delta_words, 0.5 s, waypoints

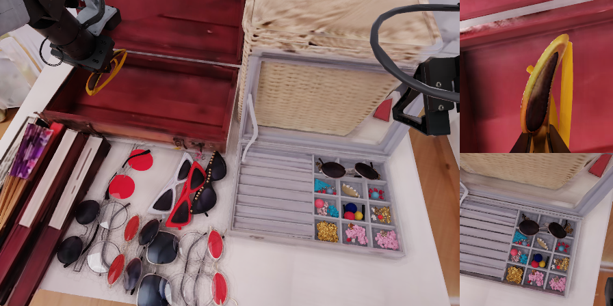R 255 244 209, -6 89 46, 99 0 12, 98. L -244 457 471, 10 92 38, 95 3 -31, 10. Camera 552, 5 86 50, 100 -6 0

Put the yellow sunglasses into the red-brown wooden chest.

R right 0 L left 3 down 49 near 10 tipnear 4 cw 1 tipright 1 close 10
